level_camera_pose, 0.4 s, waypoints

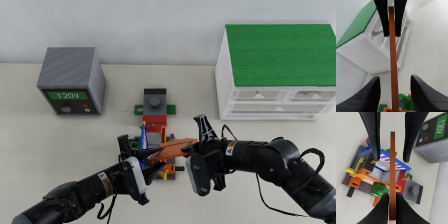R 47 584 237, -61 72 34, -28 -60 75, 6. L -22 613 233, 79 30 53, 28 60 -75, 33. Camera 865, 0 86 51, 100 0 0
R512646309439572534472440575006 L495653308579530553528560425033

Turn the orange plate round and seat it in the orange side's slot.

R512646309439572534472440575000 L495653308579529553528560425000
